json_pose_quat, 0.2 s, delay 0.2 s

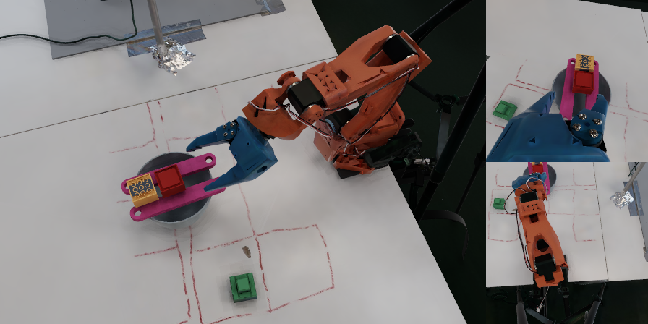R 227 38 123, 81 15 -57, 20 -98 4, 49. Camera 256 298 659, -13 -44 -89, -96 29 0
{"arm": {"position": [0.227, 0.038, 0.123], "rotation": [0.030, -0.881, -0.100, -0.462], "gripper": 0.049}}

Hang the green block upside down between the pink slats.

{"arm": {"position": [0.229, 0.079, 0.114], "rotation": [0.030, -0.891, -0.229, -0.391], "gripper": 0.050}}
